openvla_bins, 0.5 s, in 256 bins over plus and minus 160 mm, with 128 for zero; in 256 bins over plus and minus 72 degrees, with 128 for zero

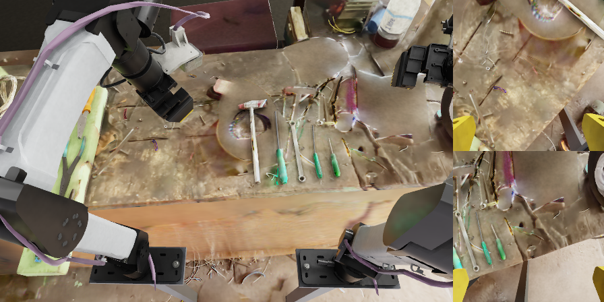R 366 -115 528, 16 9 98, 96 21 -18, 94. L -116 -106 595, 21 25 95, 67 67 -33, 81. Camera 710, -4 -51 -86

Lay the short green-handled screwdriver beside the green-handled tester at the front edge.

128 128 128 128 128 128 255 47 105 101 139 106 72 255
